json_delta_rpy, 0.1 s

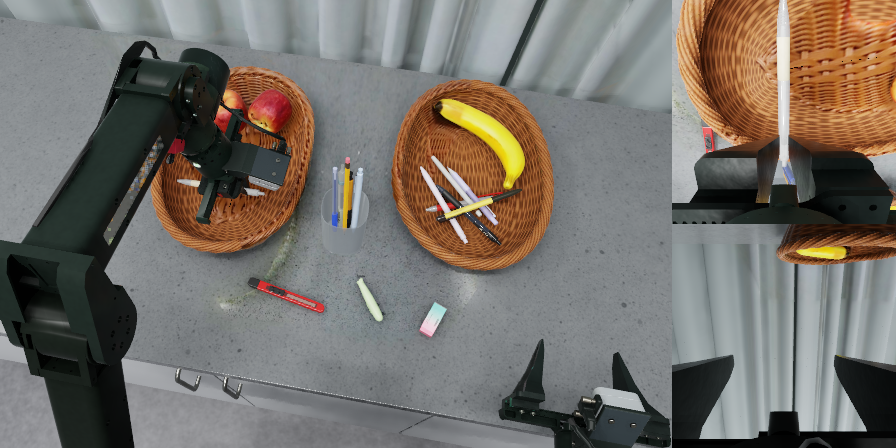R 245 -256 174, 100 -4 -6, 4 100 0, 84. L 445 195 107, 8 -22 -97, 99 -9 10, 8. Camera 93 10 775, 42 5 -90, 14 -99 1

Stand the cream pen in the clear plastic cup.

{"left": {"grip": 0.00}}
